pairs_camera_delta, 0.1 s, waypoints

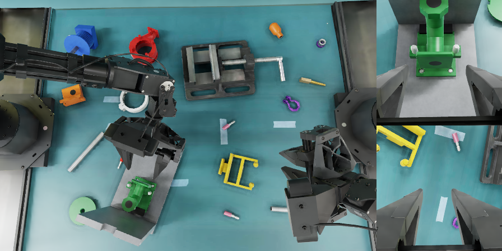R 186 69 485, -37 -12 92, -22 -95 -22, 28. L -103 100 570, -26 85 46, -93 -34 10, 57. Camera 673, -2 -23 -97

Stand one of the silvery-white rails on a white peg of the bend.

R: position x=+18 y=+42 z=+20 rotation rx=-5.4 ry=+9.2 rz=+3.8 grip=+5 | L: position x=+2 y=+0 z=-4 rotation rx=+0.2 ry=+0.7 rz=-0.6 grip=+1
